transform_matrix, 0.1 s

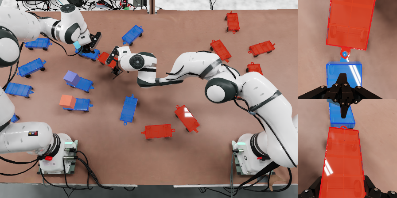R 507 239 45, 45 46 -77, 84 -50 19, 76. L 597 399 58, 0 -1 -100, -92 39 -1, 0. Camera -93 17 1041, 34 1 -94, 0 -100 -1
right matrix: 0.297 0.844 0.446 0.507 0.737 -0.500 0.455 0.239 0.607 0.194 -0.771 0.045; gripper: 0.076
left matrix: -0.386 -0.922 0.005 0.597 -0.922 0.386 -0.014 0.399 0.011 -0.010 -1.000 0.058; gripper: 0.000

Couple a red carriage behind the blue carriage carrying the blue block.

right matrix: 0.298 0.842 0.450 0.509 0.738 -0.503 0.451 0.239 0.605 0.198 -0.771 0.044; gripper: 0.036
left matrix: -0.376 -0.927 -0.002 0.596 -0.927 0.376 -0.005 0.400 0.005 0.000 -1.000 0.049
